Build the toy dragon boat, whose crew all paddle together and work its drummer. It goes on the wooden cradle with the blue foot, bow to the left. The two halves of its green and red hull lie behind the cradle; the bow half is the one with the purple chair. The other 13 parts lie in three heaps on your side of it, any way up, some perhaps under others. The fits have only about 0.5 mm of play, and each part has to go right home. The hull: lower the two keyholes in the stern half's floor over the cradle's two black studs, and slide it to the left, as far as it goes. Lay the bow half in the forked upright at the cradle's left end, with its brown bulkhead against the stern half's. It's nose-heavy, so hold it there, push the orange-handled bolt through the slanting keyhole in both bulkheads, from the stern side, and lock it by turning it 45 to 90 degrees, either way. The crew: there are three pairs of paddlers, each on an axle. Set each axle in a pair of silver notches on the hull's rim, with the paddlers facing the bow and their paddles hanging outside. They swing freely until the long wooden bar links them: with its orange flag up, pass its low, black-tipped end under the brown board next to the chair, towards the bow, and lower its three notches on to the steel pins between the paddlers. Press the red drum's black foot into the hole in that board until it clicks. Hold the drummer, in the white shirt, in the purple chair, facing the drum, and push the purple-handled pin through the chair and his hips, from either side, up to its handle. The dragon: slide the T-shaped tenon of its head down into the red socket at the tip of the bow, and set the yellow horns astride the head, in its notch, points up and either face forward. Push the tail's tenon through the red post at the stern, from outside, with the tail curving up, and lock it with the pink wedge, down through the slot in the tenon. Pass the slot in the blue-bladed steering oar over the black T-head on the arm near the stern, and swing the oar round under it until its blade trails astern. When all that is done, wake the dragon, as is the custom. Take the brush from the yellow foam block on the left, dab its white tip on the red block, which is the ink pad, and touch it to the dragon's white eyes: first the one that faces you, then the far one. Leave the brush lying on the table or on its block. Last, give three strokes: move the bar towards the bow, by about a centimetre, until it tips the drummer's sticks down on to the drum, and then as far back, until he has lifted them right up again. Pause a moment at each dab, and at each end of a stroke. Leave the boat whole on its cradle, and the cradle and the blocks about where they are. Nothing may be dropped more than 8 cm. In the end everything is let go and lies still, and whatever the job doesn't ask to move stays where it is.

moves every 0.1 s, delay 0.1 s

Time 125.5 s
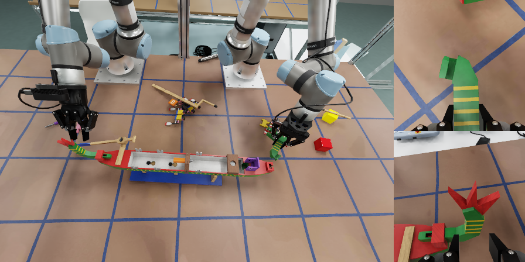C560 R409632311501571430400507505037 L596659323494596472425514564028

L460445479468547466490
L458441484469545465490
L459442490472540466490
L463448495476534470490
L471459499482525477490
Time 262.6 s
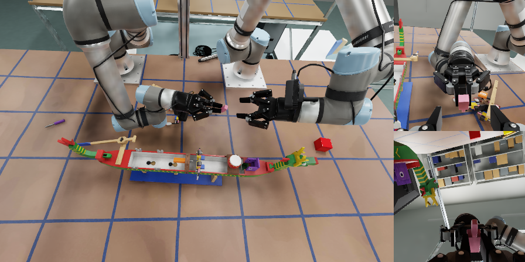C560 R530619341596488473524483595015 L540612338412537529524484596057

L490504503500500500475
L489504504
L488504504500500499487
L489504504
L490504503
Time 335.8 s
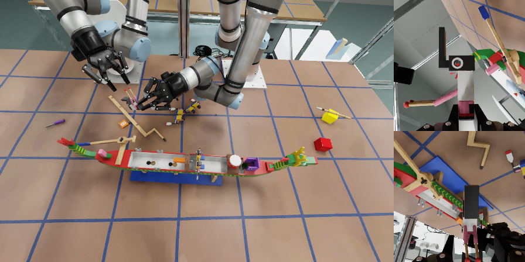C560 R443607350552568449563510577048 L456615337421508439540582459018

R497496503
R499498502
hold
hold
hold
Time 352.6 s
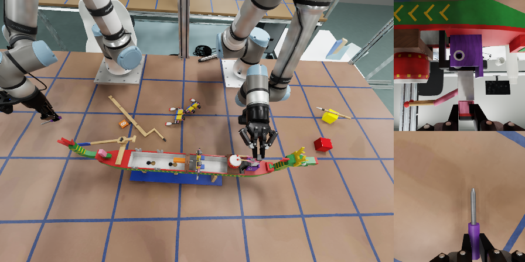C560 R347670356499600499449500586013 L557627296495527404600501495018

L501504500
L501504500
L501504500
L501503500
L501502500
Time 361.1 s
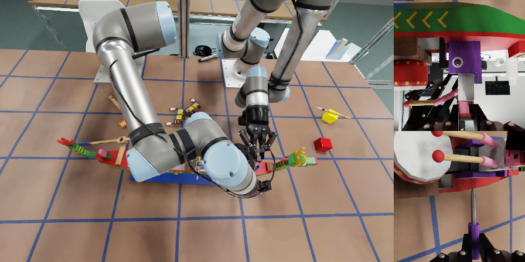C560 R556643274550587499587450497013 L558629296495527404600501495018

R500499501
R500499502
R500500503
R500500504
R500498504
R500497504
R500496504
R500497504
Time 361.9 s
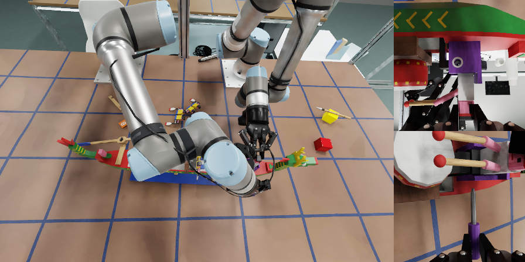C560 R556644275550587500587450496013 L558629296495527404600501495018

R500496504
R500496504
R500496504
R500497503
R500497502
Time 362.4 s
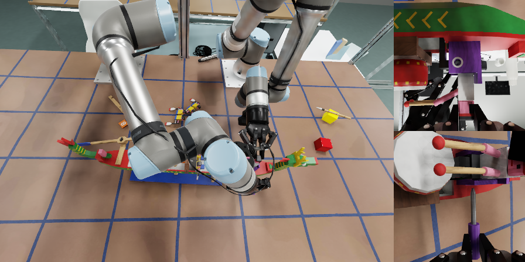C560 R556644276550587500587450496013 L558629296495527404600501495018

R500497501
R500496501
R500496500
R500497500
R499497500
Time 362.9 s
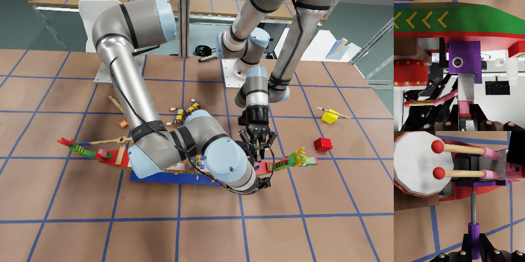C560 R556644276550587500587450496013 L558629296495527404600501495018

hold
hold
hold
hold
hold
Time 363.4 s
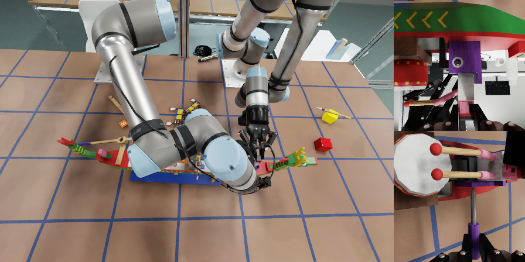C560 R556643277550587499587450496013 L558629296495527404600501495018

hold
R500501501
R500501502
R500501502
R501500502500501500490
R501500503
R501500502
R502500503
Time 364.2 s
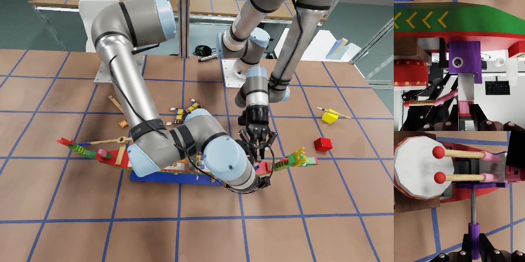C560 R556644277550587499587450496013 L558629296495527404600501495018

R502499503
R502499503
R501499503
R501499502
hold
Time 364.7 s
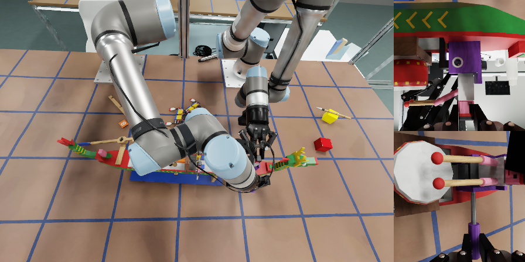C560 R556644278550587499587450495013 L558629296495527404600501495018

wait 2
R501500502
R501500503
R501500503
R501500504
R500500504
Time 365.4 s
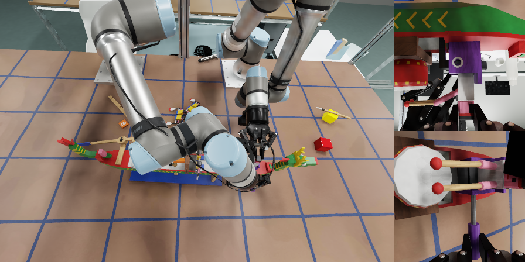C560 R556643279550587499587450496013 L558629296495527404600501495018

R500500504
R500500504
R500500504
R500500503
R500500503
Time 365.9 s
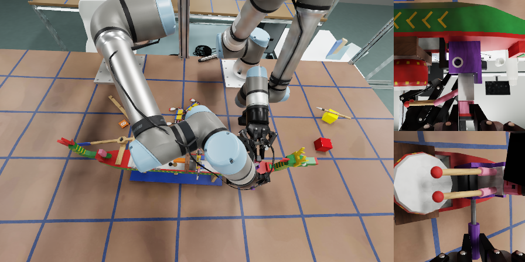C560 R556643280550587499587450496013 L558629296495527404600501495018

R500500503
R500500503
R500500504
R500500503
hold
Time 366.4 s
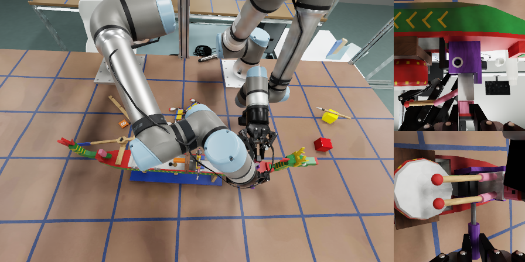C560 R556643281550587499587450496013 L558628296495527404600501495018

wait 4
R500500501
R500500503
R500500504
R500500505
R500500505
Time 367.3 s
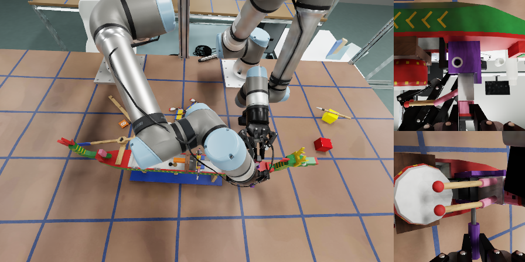C560 R556643282550587499587450496013 L558628296495527404600501495018

R500500505
R500500505500500501490
R500500505
R500500504
R500500504
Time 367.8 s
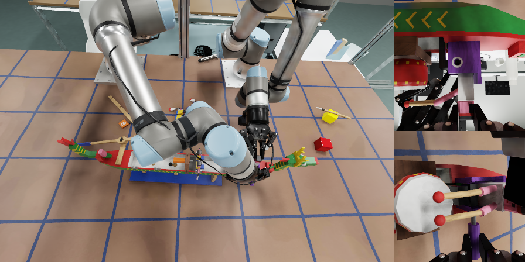C560 R556643283549587499587451496013 L558628296495527404600501495018

R500500504
R501500504
R500500504
R500500504
R500500504
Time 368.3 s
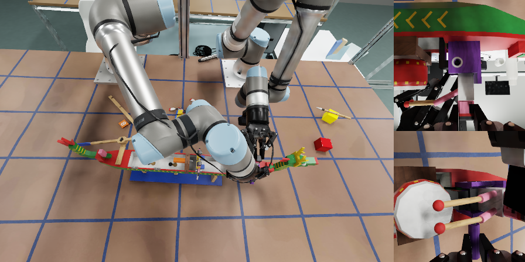C560 R556643285549587499587451496013 L558628296495527404600501495018

R500500504
R500500504
R500500503
hold
hold
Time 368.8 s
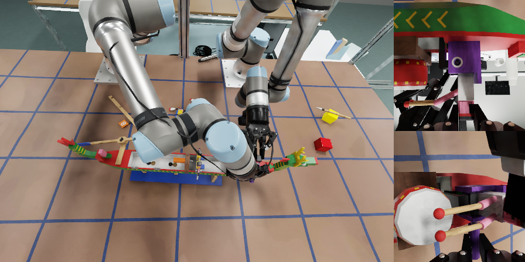C560 R556643286549587499587451496013 L558628296495527404600501495018

hold
hold
hold
R500500500500501500514 L500500500500500500515
R500500500500501500514 L500500500500500500515
R500500499500500500514 L500500500500500500515
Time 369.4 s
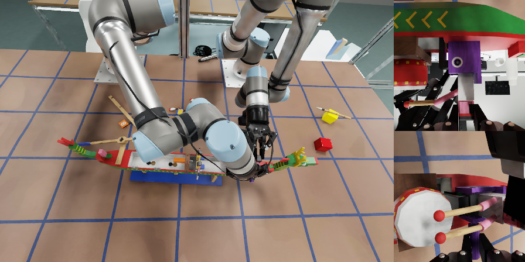C560 R556643286549587499587451495013 L558628296495527404600501495018

R500500499499500500514 L500500500500500500515
R501500500499500500512 L500500500500500500511
hold
hold
hold
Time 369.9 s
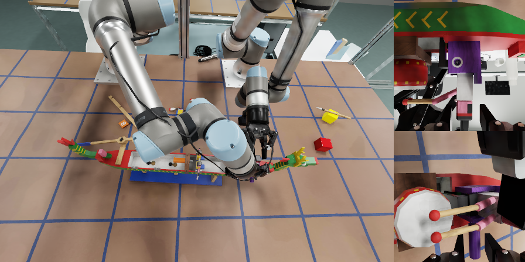C560 R556643286549587498587451495027 L558628296495527404600501495033

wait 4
R498498500 L500499503
R497496500 L500498505
R495494500 L500498508
R494492500 L500497510
R494491499 L501497510
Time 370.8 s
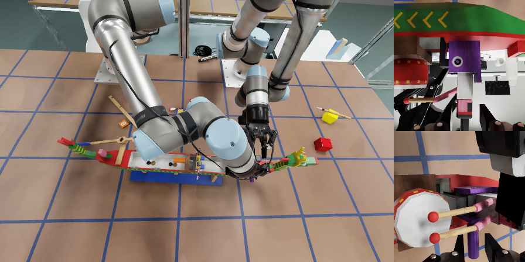C560 R556642286549587498587451496027 L558628298495527404600501495033

R494491499 L501497510
R495492499 L501498509
R495493500 L501498509
R495493500 L500498508
R495494500 L500498507
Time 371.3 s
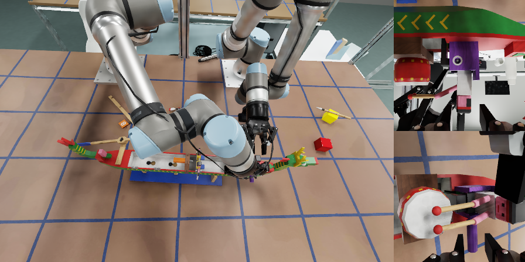C560 R555640286549587498587451496027 L558627300495527404600501495033

R496494500 L500498507
R496495499 L500499506
R497496499 L500499505
R497496499 L501499505
R497496499 L501499505
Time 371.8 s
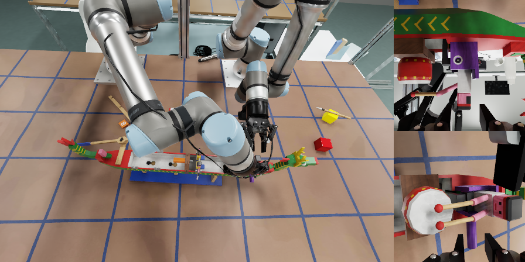C560 R554638286549587498587451495027 L558627302495527404600501495033

R497496500 L501499504
R497496500 L500499504
R497496500 L500499504
R497497500 L500499504
R497497499 L500499504
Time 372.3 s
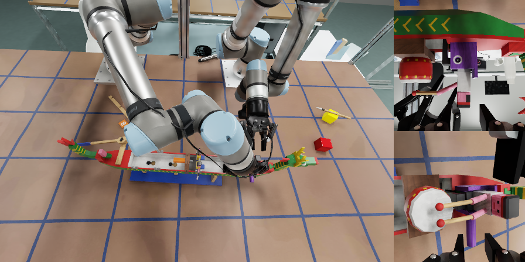C560 R553637286549587498587451496027 L558626303495527404600501495033

R497497499 L500499504
R497497499 L500499504
R497497500 L500499504
R498498500 L501499503
R498499500 L501500502
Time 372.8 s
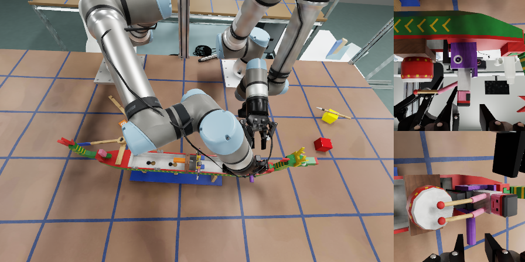C560 R553636286549587498587451496027 L558626305495527404600501495033

hold
hold
hold
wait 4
R502502494500500500474
R503504489500500500474
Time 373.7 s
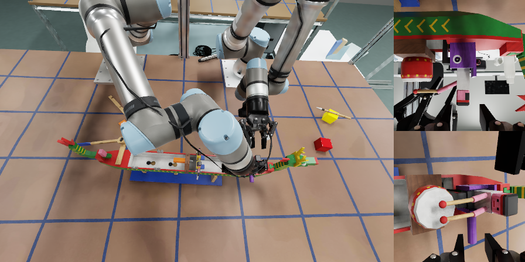C560 R552636286549587498587451495027 L558626305495527404600501495033

R504506484500500500474
R504511482
R504511481500499500484
R504511481
R504510484
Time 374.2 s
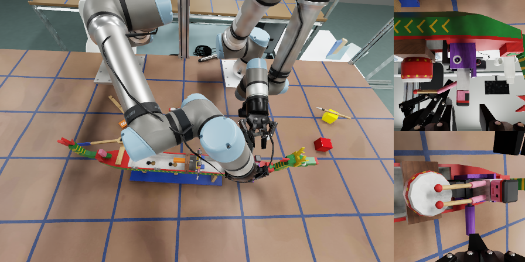C560 R553637282549587498587451496000 L558626305495527404600501495033

R504511487
R505512490
R505512493
R505513495
R506513497
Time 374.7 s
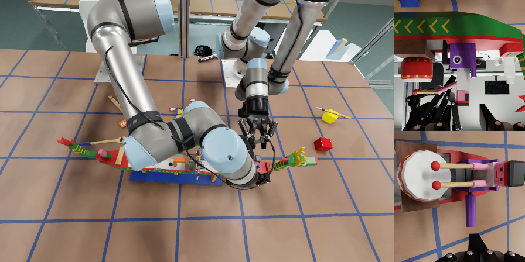C560 R554639278549587498587451496000 L558626305495527404600501495033

R506513499
R505510500
R505510500
R505509500
R505509500
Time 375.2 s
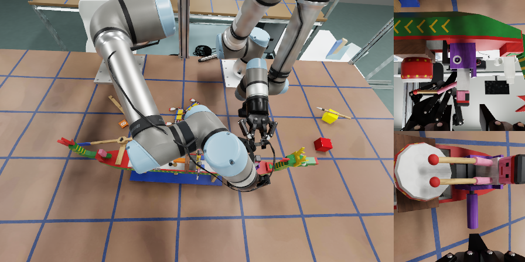C560 R555642277549587498587451496000 L558626305495527404600501495033

R504507501
R503506503
R502505504
R502504506
R501503505
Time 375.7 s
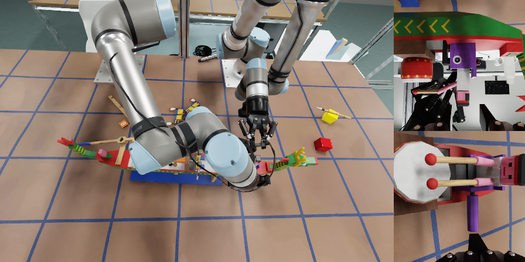C560 R556644278549587498587451496000 L558626305495527404600501495033

R501501505
R501499504
R501500504
R501500504
R501500505
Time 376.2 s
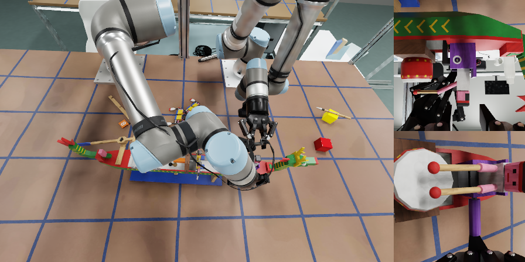C560 R556644279549587499587451496000 L558626305495527404600501495033

R502500505
R502499504
R501499502
R501499500
R501500499
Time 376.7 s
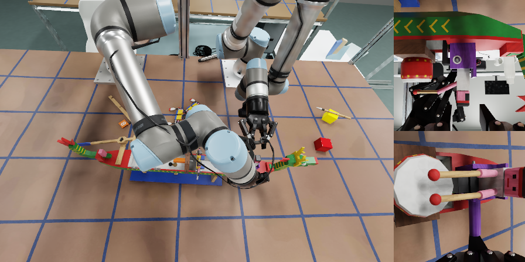C560 R556644280549587498587451496000 L558626305495527404600501495033

R501500497
R501500497
R501501497
R501503498
R500503498
R500503499
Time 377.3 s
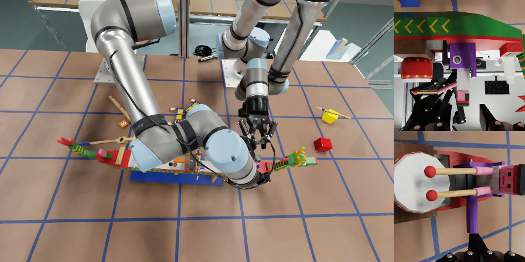C560 R556643279549587498587451496000 L558626305495527404600501495033

R500503499
R500503500
R500503500
hold
hold
